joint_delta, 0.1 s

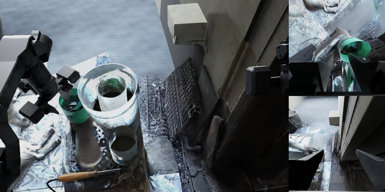R joints 0 71 74 -45 0 1, 353 -307 276, 74 1 -67, 0 -100 -2, 86. L joints -5 131 126 -84 6 -55, 445 249 119, 3 -11 -99, 76 -64 9, 39. Camera 13 52 700, 60 -8 -80, -14 -99 0

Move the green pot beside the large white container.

L499506480520503499501
